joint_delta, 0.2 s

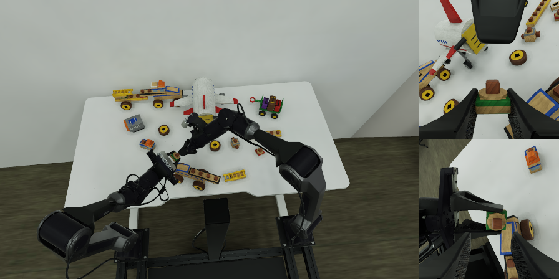R joints 38 109 -87 47 56 -34, 277 85 213, -7 71 -70, 75 -42 -51, 43. L joints -31 73 -15 8 -30 26, 273 129 159, 74 -53 -42, -68 -58 -45, 31. Camera -145 19 1007, 50 -3 -87, -7 -100 -1

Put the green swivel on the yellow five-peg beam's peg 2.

R500500498500501500501 L487488497486472536469
